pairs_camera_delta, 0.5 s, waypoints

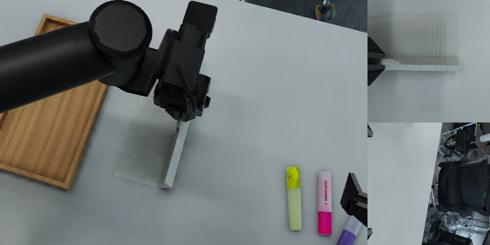R 289 73 630, 1 -59 81, 100 3 1, 107. L -3 -20 786, -1 30 95, 96 25 -7, 9. Camera 834, 0 -31 -95

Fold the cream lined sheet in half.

L: position x=-66 y=-18 z=+1 rotation rx=-0.1 ry=+0.4 rz=+0.2 grip=-9
